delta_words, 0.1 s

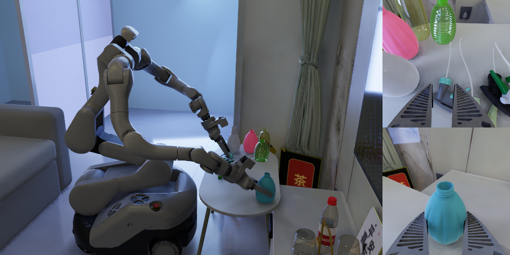R 345 846 1473, 78 56 28, 33 2 -94, 87. L 214 861 1940, 52 85 -8, -16 0 -99, 48. Base. Camera 901, 0 34 94, 100 0 0

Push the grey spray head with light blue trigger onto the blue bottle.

R down 2 away 1 tipaway 0 close 15 L right 9 down 14 near 2 close 1 B500500500
